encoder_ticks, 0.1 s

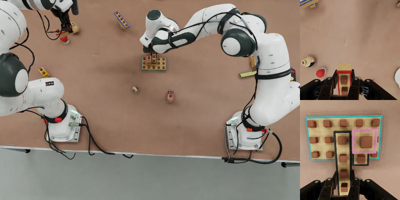R joints 35 46 18 -90 -23 135 -117, 456 12 33, 6 -1 -100, -3 100 -1, 32. L joints 17 -29 -25 -141 -12 115 76, 400 462 300, 0 0 -100, -97 -25 0, 32. Camera -307 -3 1138, 36 2 -93, 5 -100 -1
2445,2569,2256,1021,1783,3586,718,32,2239,1718,1768,440,1911,3352,2915,32

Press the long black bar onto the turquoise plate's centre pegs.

2445,2573,2255,1020,1783,3592,717,0,2239,1718,1768,440,1911,3352,2915,0
